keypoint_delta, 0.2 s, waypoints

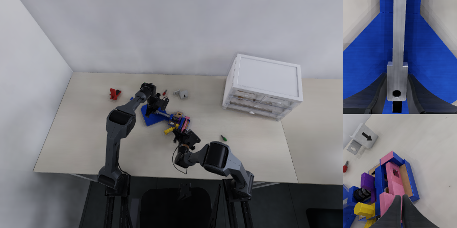R 68 941 373, 11 50 86, 66 61 -44, 0. L -111 955 516, 5 100 -1, -39 0 -92, 20. Camera 992, -1 89 46, 100 1 0

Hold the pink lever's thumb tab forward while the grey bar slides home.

R500500500500500500500500500 L508500497506500510497500489
